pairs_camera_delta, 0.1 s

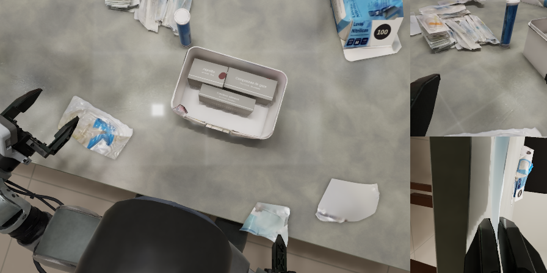R 168 233 657, 10 -91 39, 4 -39 -92, 3. L -270 -52 527, 59 -75 31, 80 60 -7, 82. Camera 695, 0 -7 -100

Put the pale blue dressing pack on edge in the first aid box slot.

R: position x=+1 y=+3 z=-21 rotation rx=-2.9 ry=-0.3 rz=-0.5 grip=-3 | L: position x=+0 y=+0 z=+0
